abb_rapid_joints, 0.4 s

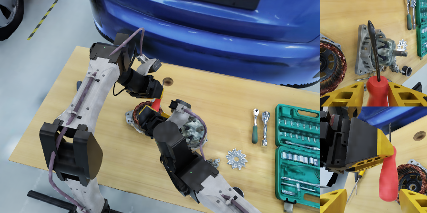R joints 55 90 62 5 21 53, 323 125 251, 79 51 -35, 17 -73 -66, 54. L joints 3 111 107 -77 39 6, 398 145 224, 16 -62 -77, -17 -78 60, 24. Camera 47 37 824, 46 12 -88, 26 -97 0
T_ROB_R: MoveAbsJ [54.5,89.6,62.2,5.3,20.8,52.9], vmax, fine, tool0;
T_ROB_R: g_MoveTo 54.1;
T_ROB_L: MoveAbsJ [2.6,110.6,106.7,-77.1,39.3,6.1], vmax, fine, tool0;
T_ROB_L: g_MoveTo 23.6;

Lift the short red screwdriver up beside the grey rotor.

T_ROB_R: MoveAbsJ [54.6,96.1,58.5,17.2,24.1,57.2], vmax, fine, tool0;
T_ROB_R: g_MoveTo 54.8;
T_ROB_L: MoveAbsJ [2.8,109.8,105.4,-77.0,38.7,6.0], vmax, fine, tool0;
T_ROB_L: g_MoveTo 0.0;
